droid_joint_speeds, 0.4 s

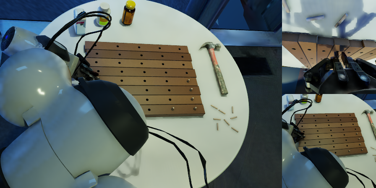R joints 51 51 -27 -95 -25 125 126, 620 154 43, 17 -69 -71, 97 22 1, 18. Camera 105 192 850, 48 -22 -85, -6 -98 21

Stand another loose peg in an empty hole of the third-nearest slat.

[-0.05, -0.28, 0.01, -0.13, 0.05, -0.01, -0.16, 0.80]
